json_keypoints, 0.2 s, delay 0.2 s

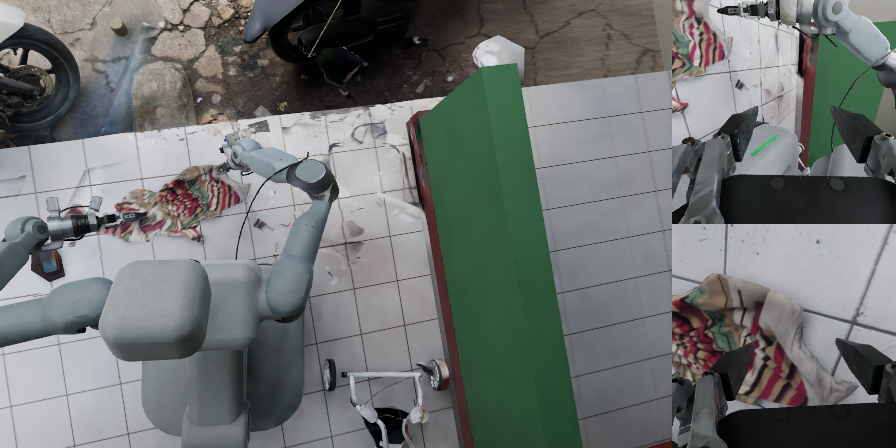R 425 17 68, -7 35 -94, 39 -86 -35, 81. L 222 235 380, 19 -90 -41, 8 -40 91, 71. Camera 145 -197 1683, 4 -14 -99, -1 -99 14
{"right": {"points": [433.1, -24.3, 180.1, 405.7, 60.8, 85.4, 444.8, -25.8, 50.4]}, "left": {"points": [199.7, 342.8, 428.4, 225.6, 217.3, 421.3, 218.5, 253.4, 338.3]}}

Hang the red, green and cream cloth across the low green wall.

{"right": {"points": [433.6, -17.8, 156.4, 405.8, 67.3, 61.8, 445.4, -18.8, 26.7]}, "left": {"points": [199.6, 342.8, 428.3, 225.6, 217.2, 421.7, 218.5, 253.5, 338.0]}}
